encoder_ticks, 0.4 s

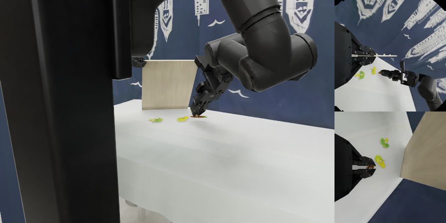R joints 1 -32 31 -127 -6 61 25, 361 -47 42, 35 53 -77, 83 -56 -1, 12. L joints 79 54 15 -155 -12 7 8, 254 141 237, 77 -53 -35, -62 -53 -57, 6. Camera -516 -463 321, 81 52 -28, 54 -84 1
2060,1689,2398,602,1979,2743,2328,12,2948,2666,2219,285,1906,2129,2135,6

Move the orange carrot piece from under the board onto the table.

2032,1699,2351,653,1962,2738,2335,0,2948,2666,2219,285,1906,2129,2135,0
